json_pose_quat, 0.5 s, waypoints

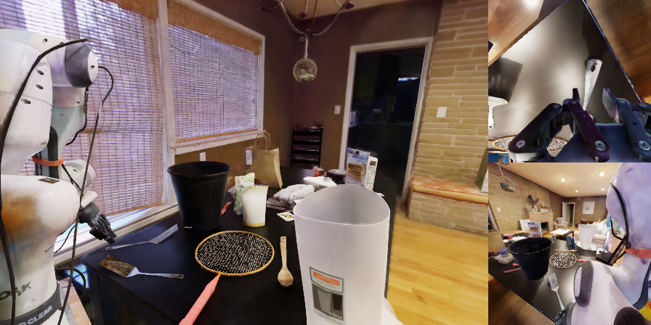R 264 359 45, 46 -20 -87, 41 91 1, 37. Camera 8 -600 539, 70 68 -22, 70 -71 1
{"arm": {"position": [0.264, 0.359, 0.045], "rotation": [0.254, 0.204, 0.944, -0.052], "gripper": 0.037}}

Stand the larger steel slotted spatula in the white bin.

{"arm": {"position": [0.263, 0.367, 0.012], "rotation": [0.261, 0.205, 0.942, -0.055], "gripper": 0.038}}
